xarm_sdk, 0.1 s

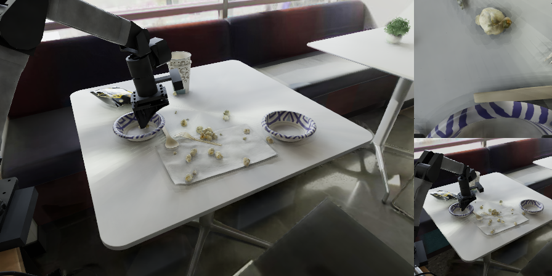R 334 240 25, 13 0 -99, -8 -100 -1, 28. Camera 318 -465 443, 24 78 -58, 95 -31 -2
arm.set_servo_cartesian([333.9, 239.8, 24.7, -179.5, -7.4, -4.9])
arm.set_gripper_position(319)

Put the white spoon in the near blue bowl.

arm.set_servo_cartesian([361.6, 236.9, 70.2, -176.4, -10.1, -5.2])
arm.set_gripper_position(313)
